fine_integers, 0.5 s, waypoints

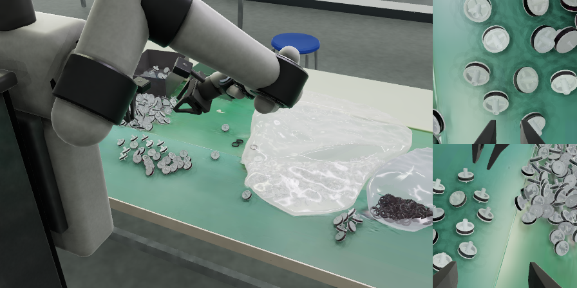R 446 5 147, -6 83 -56, 93 25 27, 41. L 410 149 88, -1 -32 -95, -100 7 -2, 14. Camera -441 -506 692, 76 34 -55, 41 -91 0
44649,466,14691,-13073,-19663,-9921,4147,40992,14911,8839,19732,-21165,3438,1408

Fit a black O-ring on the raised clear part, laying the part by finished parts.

44657,453,14693,-13074,-19662,-9923,4256,39222,12679,13136,19569,-21597,2965,1477
